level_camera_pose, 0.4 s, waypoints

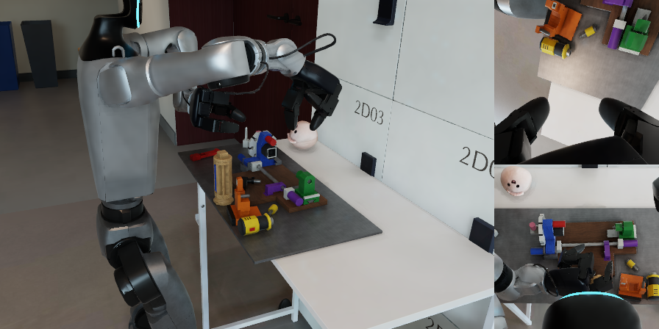R 115 292 859, -18 97 -15, 78 24 59, 48, tips -17 55 129, -18 112 126, -50 44 59. L -20 327 970, 95 25 -18, -18 -2 -98, 62, tips 14 47 125, 15 119 132, 46 41 54. Camera 514, 0 40 92, 100 -1 0
R529573465482597485578524559048t500500500i500500500m500500500 L495582493595525482482498402062t500500500i500500500m500500500

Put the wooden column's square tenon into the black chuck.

R529573465482597485578524559054i500499500 L484594488591523466466500406068i500499500
